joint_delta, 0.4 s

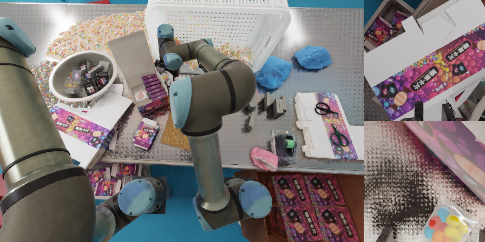R joints 106 -47 77 -120 -86 37, 656 148 18, -2 8 -100, 33 94 7, 82. L joints 126 -95 93 -88 -91 90, 291 575 339, 0 0 -100, 81 59 0, 20. Camera 34 38 852, 37 2 -93, 1 -100 -2

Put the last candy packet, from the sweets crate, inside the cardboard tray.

R511517475525476509501 L500500500500500500499
